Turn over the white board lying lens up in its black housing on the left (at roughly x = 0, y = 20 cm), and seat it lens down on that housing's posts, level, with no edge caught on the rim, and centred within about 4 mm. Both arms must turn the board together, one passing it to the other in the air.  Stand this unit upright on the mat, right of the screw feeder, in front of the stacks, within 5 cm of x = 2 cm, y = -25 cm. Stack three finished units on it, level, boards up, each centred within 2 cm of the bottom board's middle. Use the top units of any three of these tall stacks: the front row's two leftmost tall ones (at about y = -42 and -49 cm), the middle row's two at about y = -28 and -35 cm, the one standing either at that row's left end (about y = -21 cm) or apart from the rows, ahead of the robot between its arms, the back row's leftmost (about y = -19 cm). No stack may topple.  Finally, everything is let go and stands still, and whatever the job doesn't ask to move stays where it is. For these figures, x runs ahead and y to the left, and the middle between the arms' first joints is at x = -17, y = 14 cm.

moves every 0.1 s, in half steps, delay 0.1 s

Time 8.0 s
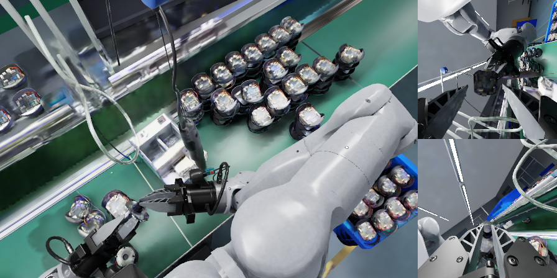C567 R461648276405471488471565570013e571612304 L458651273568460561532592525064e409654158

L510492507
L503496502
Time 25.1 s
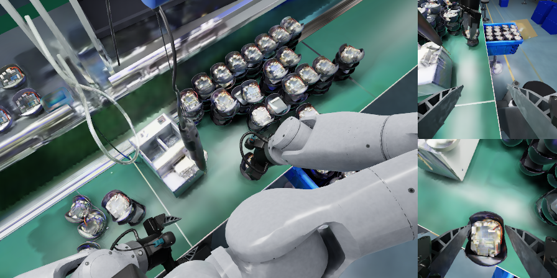C567 R529703316473595514547500588062e584579280 L484691265559571538554500416081e377622209

hold
hold
R501502498500500500514
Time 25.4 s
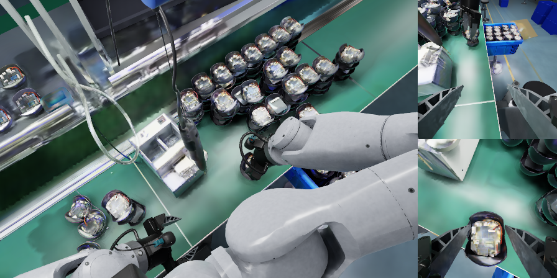C567 R529703316473595515547500588062e584579280 L484691265559571538554500416081e377622209

R501502498500500500511
R500480500500500500508
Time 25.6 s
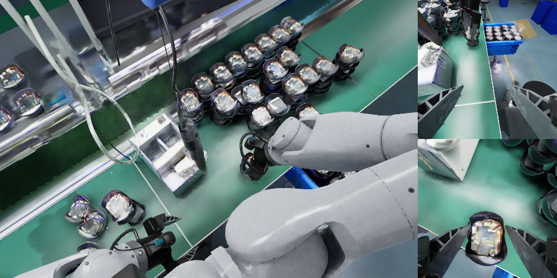C567 R529703316473595514547500588072e584578279 L484691265559571538554500416081e377622209

R500458500
R493422520503502500500
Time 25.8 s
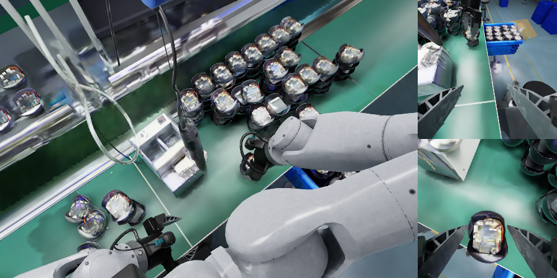C567 R529700316473595514546501589072e584576277 L484691265559571538554500416081e377622209

R487396535503506500500
R476386562504510501500
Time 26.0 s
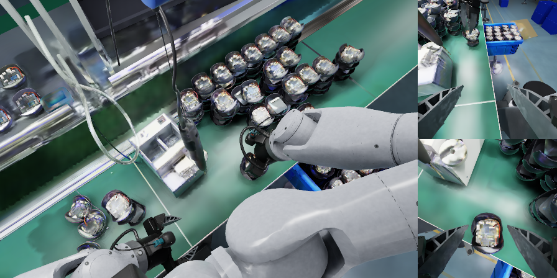C567 R528690318473595513548501588072e583573272 L484691265559571538554500416081e377622209

R470386577504512501500
R458408598504518501500
